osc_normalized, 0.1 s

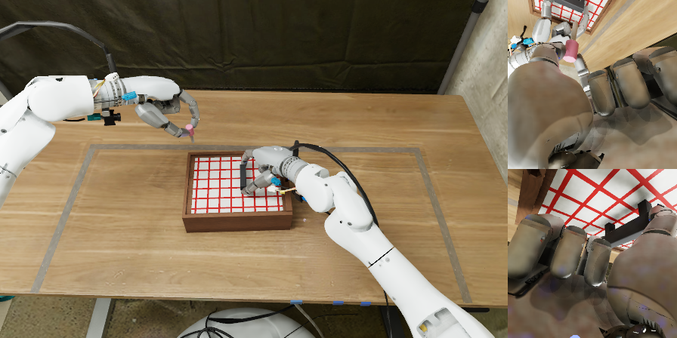R 578 -2 97, 1 37 -93, -100 0 -1, 66, tips -72 -126 229, -71 -209 229, -31 -147 129, -10 -149 125, 9 -156 118. L 580 123 286, -21 -45 -87, 89 -46 2, 13, tips -48 153 215, -47 177 217, -20 149 122, 1 151 118, 20 157 110. Camera 26 -13 889, 59 0 -80, -1 -100 0

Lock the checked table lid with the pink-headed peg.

[0.002, -0.003, -0.002, 0.000, 0.000, 0.000, -0.78, -0.003, 0.008, -0.001, -0.003, -0.006, -0.001, 0.000, 0.000, 0.000, 0.000, 0.000, 0.000, 0.000, 0.000, 0.000, 0.000, 0.000, 0.000, 0.000, 0.000, 0.000, 1.00, 0.000, 0.000, 0.000, 0.000, 0.000, 0.000, 0.000, 0.000, 0.000, 0.000, 0.000, 0.000, 0.000, 0.000, 0.000]
